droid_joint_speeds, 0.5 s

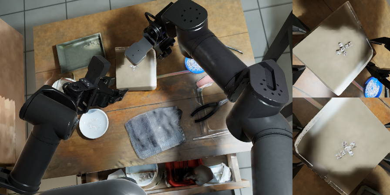R joints -52 -12 62 -45 30 -12 65, 556 -60 48, 7 26 -96, 81 55 21, 50. L joints -16 26 -35 -104 15 67 -26, 450 77 44, 31 -47 -82, -76 -64 8, 54. Camera 162 -133 991, 24 13 -96, -14 -98 -16

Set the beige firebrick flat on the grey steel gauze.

[0.16, -0.18, -0.01, -0.47, 0.03, 0.15, 0.08, 0.60, 0.21, -0.04, 0.09, -0.26, 0.01, 0.13, 0.19, 0.60]
